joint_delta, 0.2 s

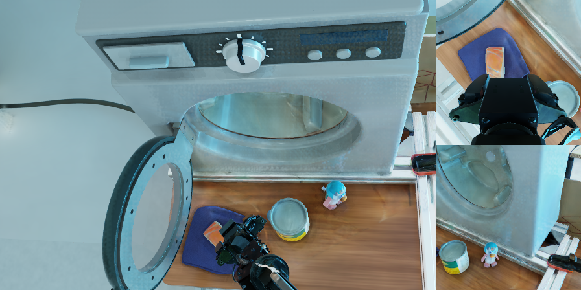R joints 49 -8 59 0 7 -1, 168 184 106, 34 37 -86, 76 -65 2, 49. Camera -1 -5 939, 36 26 -90, 11 -97 -23

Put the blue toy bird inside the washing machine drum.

R348456519502532433501
